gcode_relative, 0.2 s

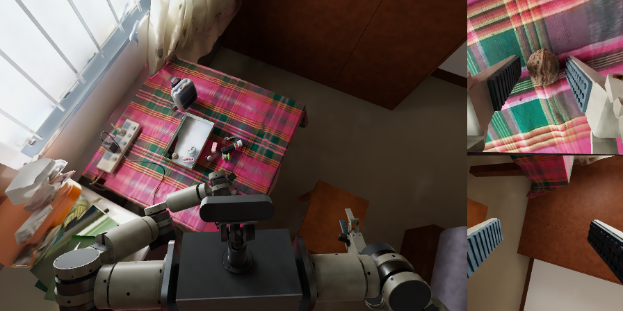R 212 -448 96, 92 0 -39, 39 1 92, 76. L 364 14 17, 12 -12 -98, -73 -69 0, 43. Camera 44 17 1248, 36 -2 -93, -4 -100 1

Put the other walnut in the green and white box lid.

T2 G91 G1 X0.0 Y0.0 Z0.0 A0.0 B0.0 C0.0 S39.1
